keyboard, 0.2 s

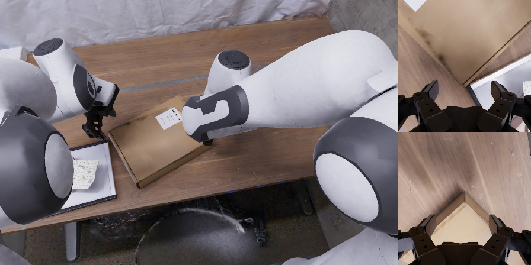R 32 787 452, -13 99 2, -21 0 -98, 78. L -289 787 472, 14 99 -3, -21 0 -98, 78. Camera 897, 0 87 49, 100 0 0

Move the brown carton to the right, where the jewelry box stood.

R> d1 f20 w1 j1 x1 L> d1 f22 w4
